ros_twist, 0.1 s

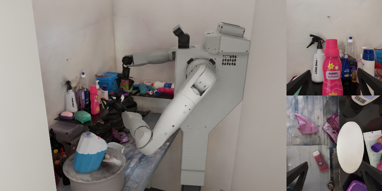R 522 -419 402, 9 32 -94, 95 -30 -1, 89. L 593 -131 424, 80 -46 38, -50 -87 0, 77. Base. Camera 160 1580 1077, 10 -93 -34, -99 -11 0

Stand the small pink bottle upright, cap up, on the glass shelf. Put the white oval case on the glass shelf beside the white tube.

right_twist: {linear: {x: -0.016, y: -0.008, z: 0.018}, angular: {x: 0.00, y: 0.00, z: 0.00}}
right_gripper: {position: 0.090}
left_twist: {linear: {x: -0.039, y: -0.008, z: -0.033}, angular: {x: 0.02, y: 0.07, z: -0.03}}
left_gripper: {position: 0.078}
cmd_vel: {linear: {x: 0.000, y: 0.000}, angular: {z: 0.00}}
